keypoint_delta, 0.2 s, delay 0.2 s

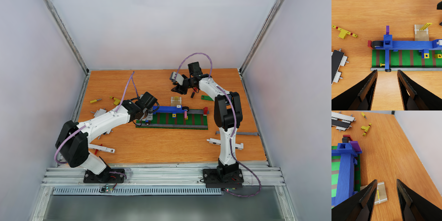R 51 820 668, -69 65 31, 26 -19 95, 39. L -112 804 471, 4 86 51, 100 -1 -5, 42. Camera 944, 0 85 52, 100 0 0

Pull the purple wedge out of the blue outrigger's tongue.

R459539495466451474456466469 L500500500505500500496500500
